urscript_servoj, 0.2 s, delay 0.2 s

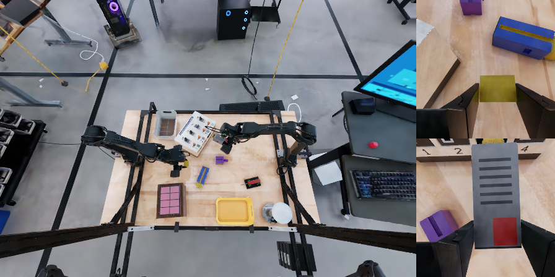R joints -12 98 67 -39 5 17, 102 -93 100, 16 30 -94, 88 -48 -1, 44. L joints -6 74 31 -10 -4 -4, -29 151 77, 0 -60 -80, -100 1 0, 35. Camera -296 20 1054, 40 0 -91, 1 -100 0
servoj([-0.2132, 1.7064, 1.1678, -0.6750, 0.0854, 0.2943]) # right
rq_move(114) # right
servoj([-0.1055, 1.2923, 0.5382, -0.1806, -0.0717, -0.0716]) # left
rq_move(144) # left

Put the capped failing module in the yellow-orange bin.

servoj([-0.0065, 1.7726, 1.3621, -0.8490, 0.0547, 0.3738]) # right
rq_move(160) # right
rq_move(189) # left
